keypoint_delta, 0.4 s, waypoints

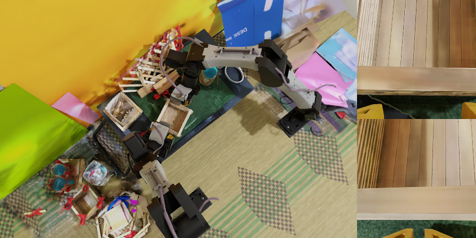R 17 963 331, -22 80 -56, -90 6 43, 6. L -63 965 202, 31 68 66, 91 -1 -41, 48. Camera 1184, 0 96 26, 100 0 0

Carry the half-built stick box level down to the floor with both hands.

R499509482509497494501500497 L509505504499501498507505493
